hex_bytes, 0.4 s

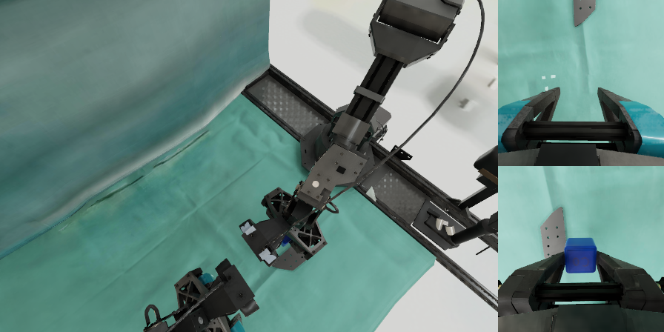R 82 628 152, -12 99 -7, -60 -1 80, 41. L -43 609 11, 37 89 27, 59 0 -81, 56. Camera 689, 0 89 47, 100 0 0

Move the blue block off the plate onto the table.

78FA4280B80D8067F27E8800800800800800800017
